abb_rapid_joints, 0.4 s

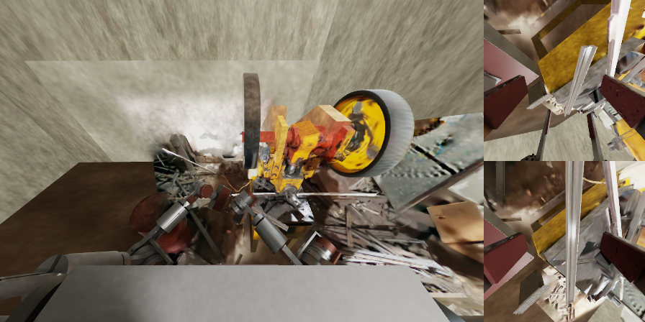R joints 127 -112 -124 -54 -21 84 -19, 481 -35 73, 42 -20 -88, 75 -48 47, 84. L joints -106 -98 124 -77 -26 69 -89, 523 68 66, 14 -55 -83, 81 -42 41, 84. Torso joints 168. Base. Camera 58 0 886, 74 0 -68, 0 -100 0
T_ROB_R: MoveAbsJ [126.6,-111.7,-123.6,-54.5,-20.5,83.9,-18.7], vmax, fine, tool0;
T_ROB_R: g_MoveTo 84.0;
T_ROB_L: MoveAbsJ [-106.4,-97.9,124.4,-77.1,-25.9,69.2,-89.1], vmax, fine, tool0;
T_ROB_L: g_MoveTo 84.0;
Set_torso [168.0];
Set_base [0.0,0.0,0.0];

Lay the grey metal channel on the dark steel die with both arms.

Set_base [18.8,7.1,0.0];
